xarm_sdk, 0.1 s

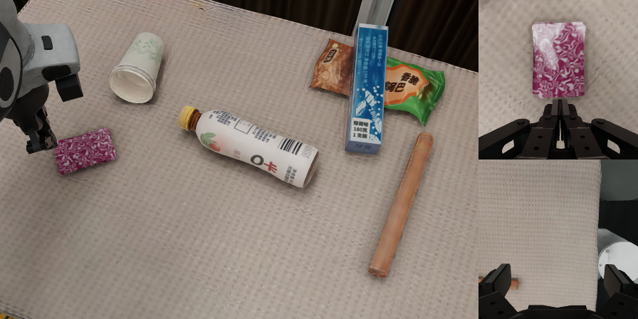R 325 -245 290, -2 -1 -100, -100 -2 2, 85. L 410 417 67, 1 0 -100, -74 -68 0, 2. Camera 151 7 751, 43 18 -88, 40 -92 0
right.set_servo_cartesian([325.2, -244.8, 290.3, 179.1, -0.6, -88.8])
right.set_gripper_position(849)
left.set_servo_cartesian([409.7, 417.3, 67.0, -179.8, -0.2, -47.4])
left.set_gripper_position(15)

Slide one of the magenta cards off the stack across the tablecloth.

left.set_servo_cartesian([429.7, 396.6, 53.7, -179.8, -0.2, -47.5])
left.set_gripper_position(3)
